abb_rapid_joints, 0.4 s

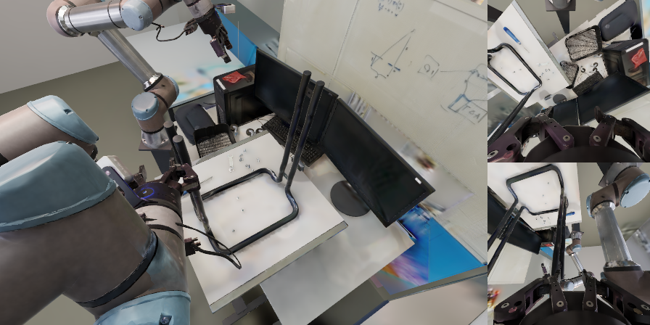R joints 47 -97 71 -4 -64 -165, 274 -239 552, -27 85 -45, -95 -30 0, 50. L joints 72 -126 112 -102 -82 -14, 375 380 413, 47 -1 -88, 2 100 0, 88. Camera 438 -502 941, -1 58 -81, 100 2 0
T_ROB_R: MoveAbsJ [47.2,-97.3,71.0,-4.3,-64.5,-165.1], vmax, fine, tool0;
T_ROB_R: g_MoveTo 50.3;
T_ROB_L: MoveAbsJ [72.2,-125.6,111.8,-102.3,-82.2,-14.2], vmax, fine, tool0;
T_ROB_L: g_MoveTo 87.6;

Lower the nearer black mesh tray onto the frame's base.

T_ROB_R: MoveAbsJ [47.2,-97.3,71.0,-4.3,-64.5,-165.0], vmax, fine, tool0;
T_ROB_R: g_MoveTo 50.0;
T_ROB_L: MoveAbsJ [78.0,-115.7,113.0,-109.8,-86.1,-0.8], vmax, fine, tool0;
